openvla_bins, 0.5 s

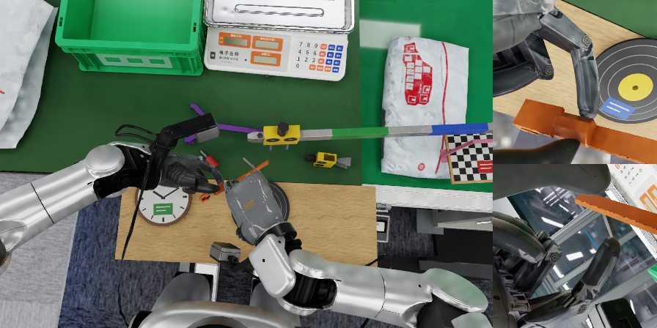R -4 56 742, 28 -40 87, -57 -80 -18, 33, tips 69 134 109, 68 147 132, 26 100 80, 22 99 84, 8 124 87. L -51 45 783, 81 59 6, -16 32 -94, 14, tips 37 -137 103, 22 -133 144, -11 -109 87, -17 -112 85, -26 -133 88. Camera 908, 0 -20 -98

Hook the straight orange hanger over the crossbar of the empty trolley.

119 120 136 128 128 125 52 126 132 123 127 125 127 128 128 128 128 128 128 128 128 128 128 128 128 128 128 128 0 128 128 128 128 128 128 128 128 128 128 128 128 128 128 128
